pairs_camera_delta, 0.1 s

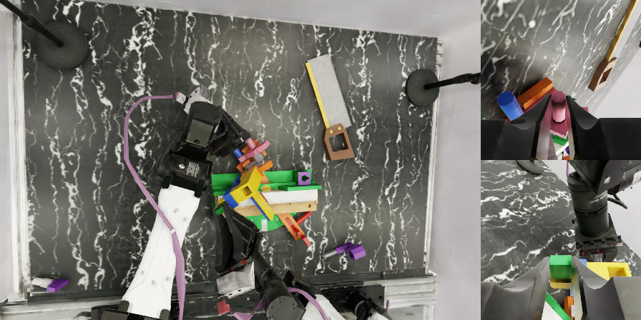R -38 111 568, -61 -78 -17, 76 -51 -39, 22. L 6 -62 668, 45 -43 78, 69 -38 -61, 13. Camera 723, 18 6 -98

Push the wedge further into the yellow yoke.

R: position x=+2 y=-2 z=+0 rotation rx=-0.1 ry=-0.1 rz=+0.3 grip=-7 | L: position x=-4 y=-6 z=-3 rotation rx=+1.4 ry=-0.3 rz=-1.0 grip=-13
